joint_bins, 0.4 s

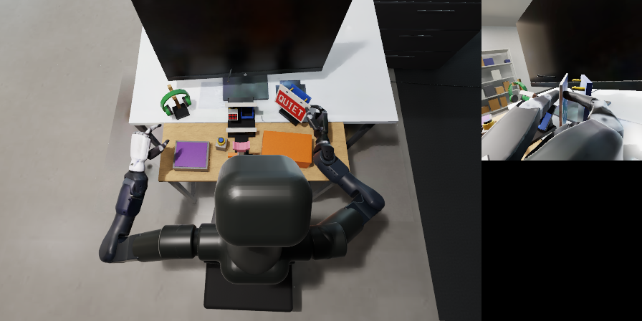R joints -28 -45 44 -2 62 -17 -41, 530 -239 185, 63 72 27, 77 -60 -21, 4, tips 15 102 167, 16 125 181, 0 92 117, -19 97 119, -36 103 117. L joints 5 55 3 -21 10 -5 18, 388 323 245, 67 -69 -28, 58 25 77, 57, tips -5 84 166, -4 156 177, 10 97 113, 24 100 112, 41 104 109. Camera -16 19 1138, 31 1 -95, 0 -100 -1

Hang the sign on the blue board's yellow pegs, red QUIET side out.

129 129 126 129 128 129 130 0 128 128 128 128 128 128 128 128 128 128 128 128 128 128 128 128 128 128 128 128 128 128 162 128 128 128 128 128 128 128 128 128 128 128 128 128 128 128
